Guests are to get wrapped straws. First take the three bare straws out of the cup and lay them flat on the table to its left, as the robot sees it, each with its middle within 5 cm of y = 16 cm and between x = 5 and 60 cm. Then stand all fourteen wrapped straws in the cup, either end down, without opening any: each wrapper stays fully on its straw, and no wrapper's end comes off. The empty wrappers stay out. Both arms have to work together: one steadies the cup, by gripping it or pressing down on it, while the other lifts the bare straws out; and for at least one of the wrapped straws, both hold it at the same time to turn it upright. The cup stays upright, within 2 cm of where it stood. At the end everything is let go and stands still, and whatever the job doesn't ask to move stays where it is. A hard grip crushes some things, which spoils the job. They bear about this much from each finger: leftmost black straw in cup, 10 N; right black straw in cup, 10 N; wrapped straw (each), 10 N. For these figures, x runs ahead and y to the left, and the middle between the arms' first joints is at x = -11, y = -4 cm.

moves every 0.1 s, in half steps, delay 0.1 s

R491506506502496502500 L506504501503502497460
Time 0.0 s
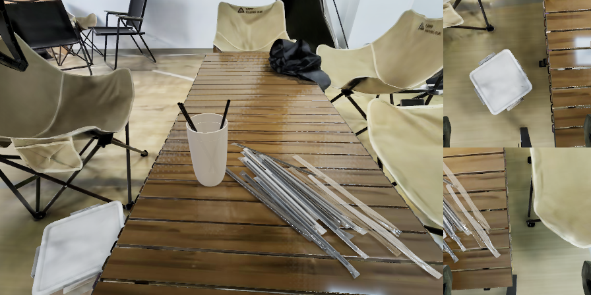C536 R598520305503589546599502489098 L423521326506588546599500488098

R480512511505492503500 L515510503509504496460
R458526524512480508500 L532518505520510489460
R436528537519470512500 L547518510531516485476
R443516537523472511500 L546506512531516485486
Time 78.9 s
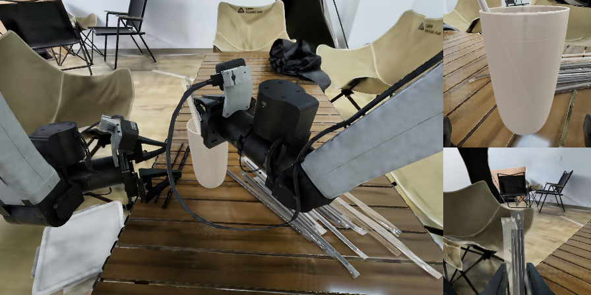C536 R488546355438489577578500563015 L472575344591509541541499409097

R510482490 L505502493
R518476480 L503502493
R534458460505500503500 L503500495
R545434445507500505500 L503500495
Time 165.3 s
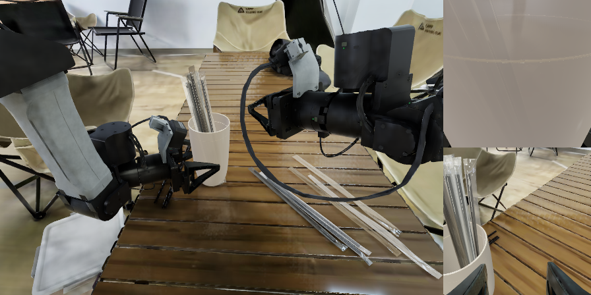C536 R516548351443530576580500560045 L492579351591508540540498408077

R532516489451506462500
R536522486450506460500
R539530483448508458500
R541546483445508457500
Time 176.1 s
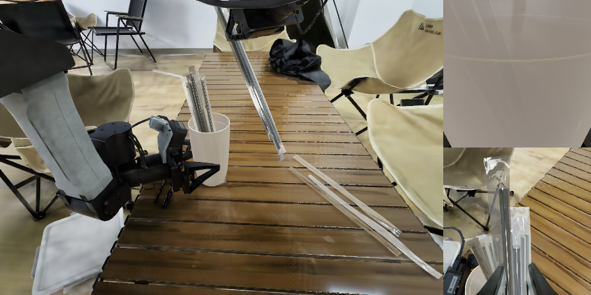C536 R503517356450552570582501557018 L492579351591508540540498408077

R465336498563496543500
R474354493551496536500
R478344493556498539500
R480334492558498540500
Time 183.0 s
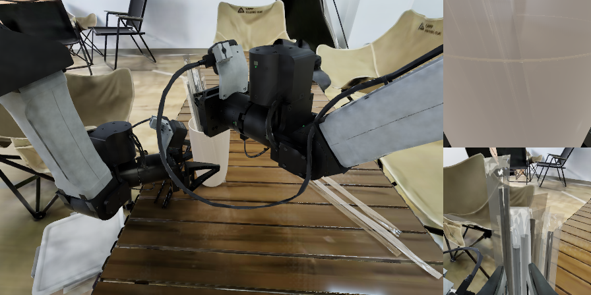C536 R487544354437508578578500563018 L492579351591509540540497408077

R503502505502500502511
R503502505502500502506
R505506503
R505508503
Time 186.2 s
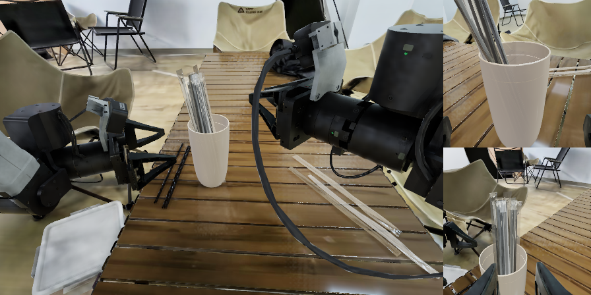C536 R513535334438507578578500562029 L472564342591506540540500408098

L495522495490502502500
L495524497490500502500
L495522497490500502500
L496522499492500502500
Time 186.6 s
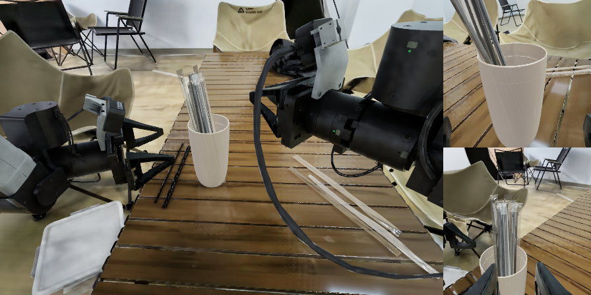C536 R513535334437506578578500563029 L471563342592506539539500408098

L496522499492500502500
L496522499492500502500
L496522499492500502500
L496522499492500502500
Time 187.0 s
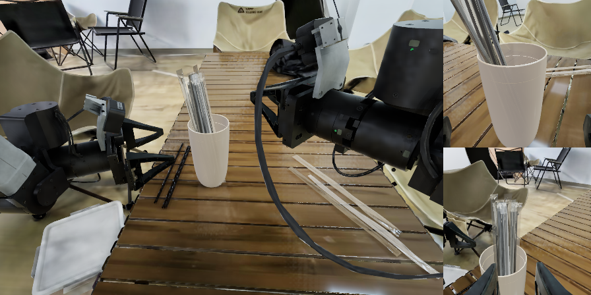C536 R513535333437507578578500563029 L471563342592506539539500408098

L496520499492500502500
L498520498492500502500
L500516498492500502500
L500514498494500501500
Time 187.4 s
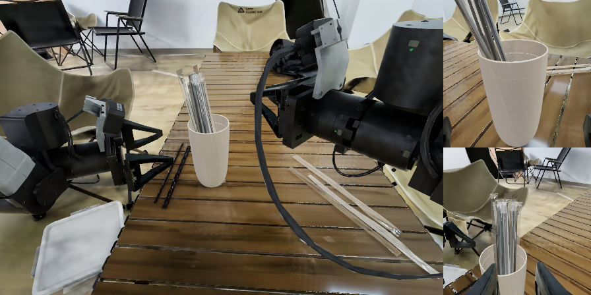C536 R513535333437507578578500563029 L471564342592507539539499408098

L500512498
L500510498
L500510500
L500508500
L500508500
L500510500
L500508500
L500508500
L500508500
L500508500
L500508500
L500508500
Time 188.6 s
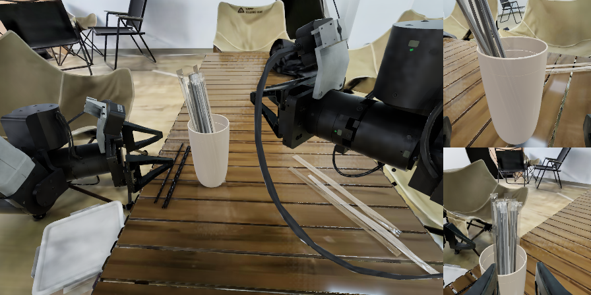C536 R513535333437507578578500563029 L471565341592508539539499408098

L500508500
L500506500
hold
hold
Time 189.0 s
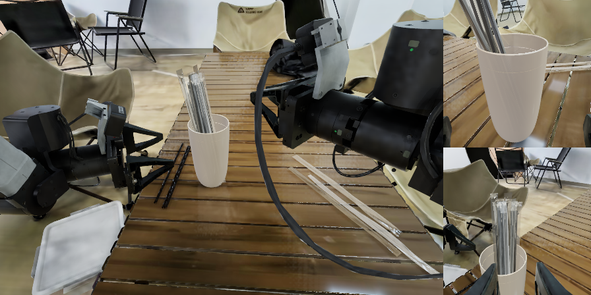C536 R513535333437507578578500563029 L471566341592509539539497408098

hold
hold
hold
hold
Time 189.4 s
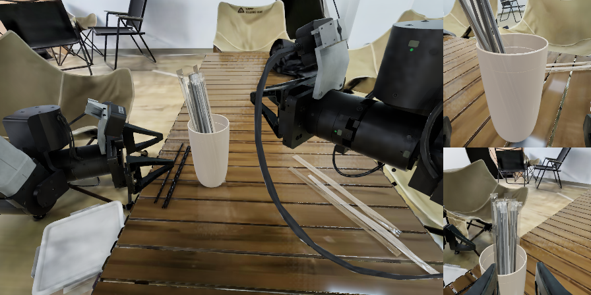C536 R513535333437507578578500563029 L471566341592509539539497408098

hold
hold
hold
hold
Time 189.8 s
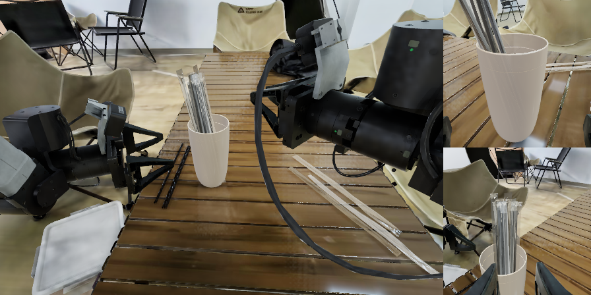C536 R513535333437507578578500563029 L471566341592509539539497408098

hold
hold
hold
hold
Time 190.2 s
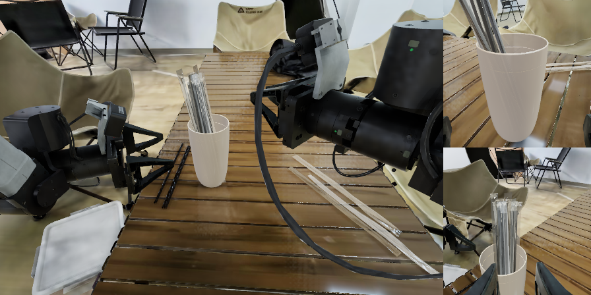C536 R513535333437507578578500563029 L471566341592509539539497408098

done
